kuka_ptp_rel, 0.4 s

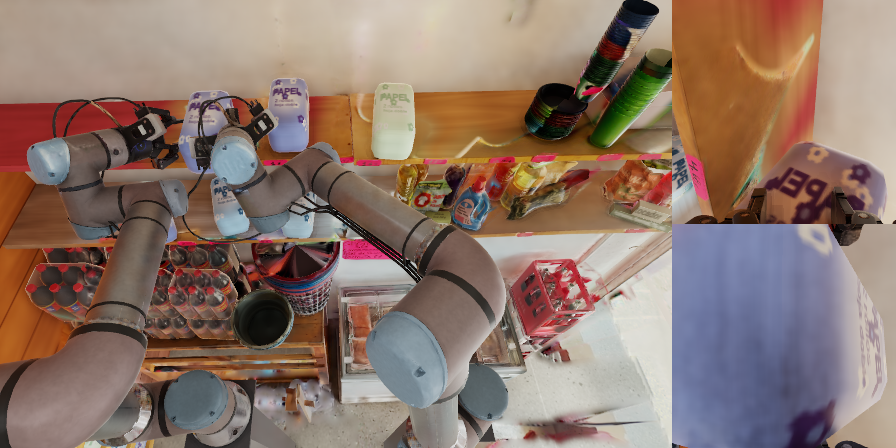R joints 133 -73 81 -155 -114 113, 553 234 472, 83 21 -51, 52 0 85, 0. L joints 98 -99 112 -160 -124 95, 552 364 475, 76 -46 -46, 51 0 86, 48. Camera -160 0 1096, 57 0 -82, -2 -100 -1

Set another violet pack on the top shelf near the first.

R: PTP_REL {A1 -1.63, A2 1.92, A3 -1.94, A4 -0.33, A5 1.37, A6 -0.95}
L: PTP_REL {A1 -0.62, A2 3.26, A3 -2.13, A4 -1.34, A5 0.52, A6 -0.40}
L: GRIP(47.4)
